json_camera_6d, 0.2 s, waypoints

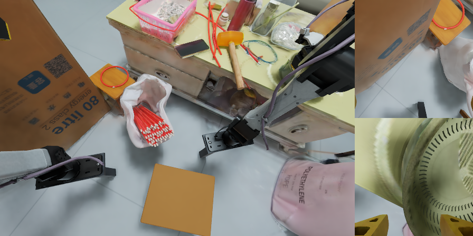R 499 -205 547, 7 30 95, 97 -24 0, 43. L -444 -179 299, -20 -7 98, 97 -16 18, 94. Camera 839, 10 -40 -91
{"right": {"position": [0.499, -0.205, 0.547], "rotation": [-0.230, -0.924, 0.305, 0.970, -0.242, -0.001], "gripper": 0.043}, "left": {"position": [-0.444, -0.179, 0.299], "rotation": [-0.149, -0.984, -0.096, 0.969, -0.164, 0.184], "gripper": 0.094}}

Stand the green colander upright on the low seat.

{"right": {"position": [0.497, -0.197, 0.564], "rotation": [-0.256, -0.893, 0.371, 0.963, -0.270, 0.014], "gripper": 0.042}, "left": {"position": [-0.444, -0.179, 0.299], "rotation": [-0.149, -0.984, -0.096, 0.969, -0.164, 0.184], "gripper": 0.094}}
